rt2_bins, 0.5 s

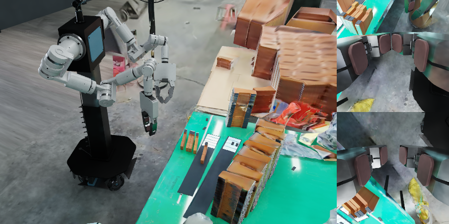R 488 -267 98, -1 -1 -100, -67 74 0, 36. L 544 -55 196, 10 -65 -75, -97 -22 7, 13. Base. Camera 864 -1765 1313, -14 81 -56, 99 17 0

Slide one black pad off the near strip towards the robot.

0 128 128 128 128 128 128 164 128 128 128 128 128 128 225 136 142 138
